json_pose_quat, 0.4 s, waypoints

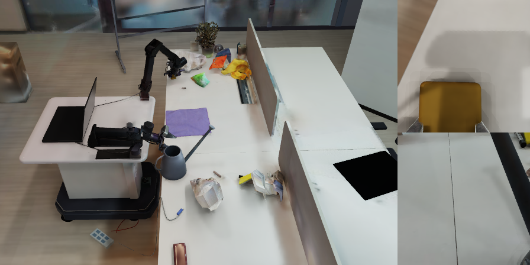R 238 -309 100, 95 -5 -30, -7 -99 -8, 88. L 197 602 12, -22 51 -83, 92 39 0, 34. Camera 355 -2011 1601, 2 77 -64, 100 -2 0
{"right": {"position": [0.238, -0.309, 0.100], "rotation": [0.012, -0.805, 0.055, -0.590], "gripper": 0.088}, "left": {"position": [0.197, 0.602, 0.012], "rotation": [0.244, -0.530, -0.796, -0.161], "gripper": 0.034}}

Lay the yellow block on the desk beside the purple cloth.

{"left": {"position": [0.201, 0.591, 0.022], "rotation": [0.239, -0.535, -0.795, -0.157], "gripper": 0.024}}
